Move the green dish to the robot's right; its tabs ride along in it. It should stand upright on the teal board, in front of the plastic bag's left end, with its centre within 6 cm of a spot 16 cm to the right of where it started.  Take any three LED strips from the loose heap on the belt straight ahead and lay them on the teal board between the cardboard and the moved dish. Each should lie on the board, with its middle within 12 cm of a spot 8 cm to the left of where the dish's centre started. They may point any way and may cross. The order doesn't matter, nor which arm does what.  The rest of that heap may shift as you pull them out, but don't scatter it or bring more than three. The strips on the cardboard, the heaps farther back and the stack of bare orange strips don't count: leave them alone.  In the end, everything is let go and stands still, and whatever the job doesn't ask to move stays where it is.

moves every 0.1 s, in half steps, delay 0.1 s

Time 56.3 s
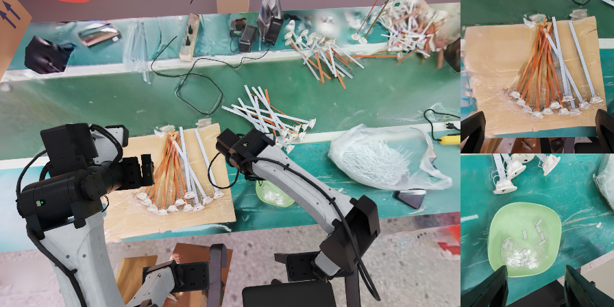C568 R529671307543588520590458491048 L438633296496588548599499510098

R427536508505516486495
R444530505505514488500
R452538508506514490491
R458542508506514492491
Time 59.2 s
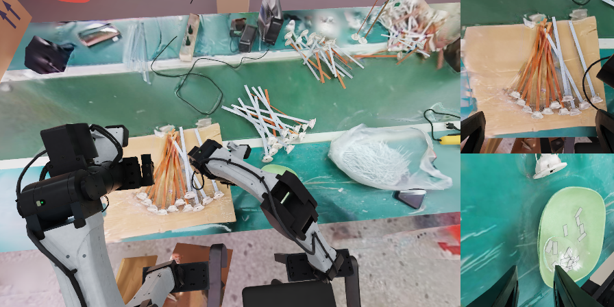C568 R515693307557581512581445481032 L438633296496588548599499510098

R504506504
R502506504
R502502502
hold
hold
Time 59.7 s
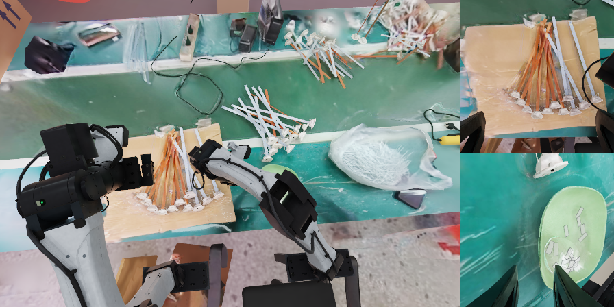C568 R515694307558581511581445481032 L438633296496588548599499510098

hold
hold
R510512505
R520524503
R528528501
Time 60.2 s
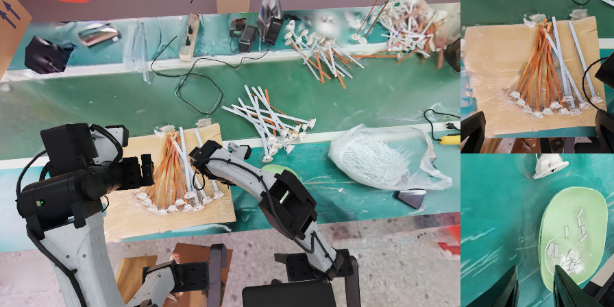C568 R516696307558581511581445480032 L438633296496588548599499510098

R528518503
R522508505
R512496505
R508490504
